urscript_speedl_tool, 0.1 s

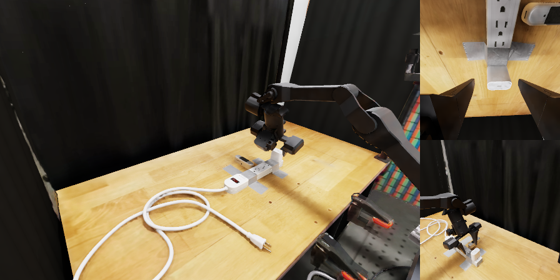R 261 372 689, 29 91 30, -63 -5 78, 66. Camera 460, 2 44 90, 100 -3 0

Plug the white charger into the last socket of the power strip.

halt
